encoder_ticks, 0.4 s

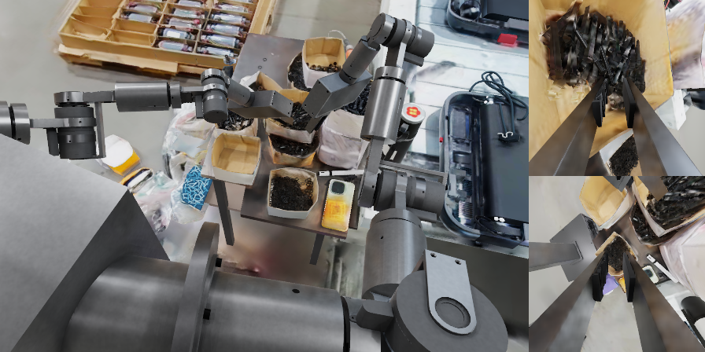R joints 157 -80 -94 -47 25 125 -43, 543 -201 254, -24 30 -92, 86 -37 -34, 17. L joints 33 106 -29 -28 -30 44 -65, 630 -97 127, 43 -50 -75, -7 -85 52, 16. Camera -103 -368 1079, 48 22 -85, 42 -91 -1
3836,1135,976,1508,2332,3469,1563,17,2423,3251,1715,1730,1702,2544,1309,16

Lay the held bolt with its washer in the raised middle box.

3836,1135,976,1508,2332,3469,1563,17,2433,3196,1691,1541,1735,2678,1266,16
